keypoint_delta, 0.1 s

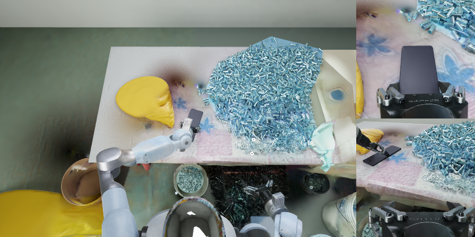R 348 1163 258, -22 59 78, 97 2 25, 103. L 66 1265 595, 21 76 62, 95 0 -33, 80. Camera 1272, -1 89 45, 100 1 0

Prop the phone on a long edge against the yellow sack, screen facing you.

R500499501500500500501500499 L499478499463500513540499489
